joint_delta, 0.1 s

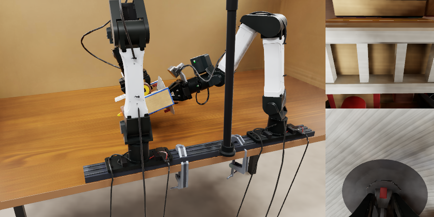R joints 37 99 34 42 -48 -8, 232 88 122, 3 96 -27, 98 -9 -19, 19. L joints -3 92 70 -79 18 4, 228 177 133, -21 -31 -93, -9 -94 33, 63. Camera -722 420 517, 87 -30 -40, -33 -95 -1

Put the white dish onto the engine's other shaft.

R498500495509498499501 L507499495499502501459
